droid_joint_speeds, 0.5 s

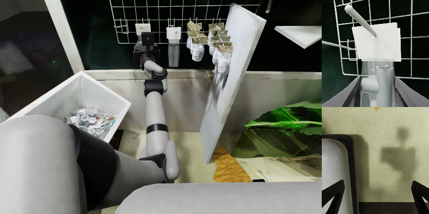R joints 56 32 18 -136 13 69 -3, 189 -301 280, 14 -9 -99, 1 -100 9, 89. L joints -1 -26 2 -95 -31 -2 6, 719 137 724, 95 18 24, 20 -98 -7, 44. Torso joints 280. Base. Camera 64 64 1012, 70 1 -72, -1 -100 -2

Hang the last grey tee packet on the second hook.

[0.00, 0.00, 0.00, 0.00, 0.00, 0.00, 0.00, 0.01, -0.05, -0.01, 0.04, 0.11, 0.00, -0.11, 0.04, 0.98, 0.000, 0.000, 0.000, 0.000]
